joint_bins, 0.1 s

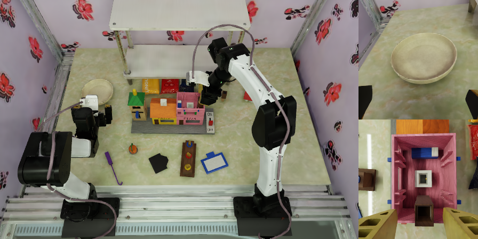R joints 20 117 111 -75 -25 -67, 374 -95 171, -2 44 -90, 100 0 -2, 42. L joints -1 90 20 48 -10 5, 378 336 90, 91 19 -38, 13 -98 -16, 93. Camera -166 -4 952, 49 -1 -87, -1 -100 0

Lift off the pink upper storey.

128 128 126 130 128 128 114 128 128 128 128 128 128 255
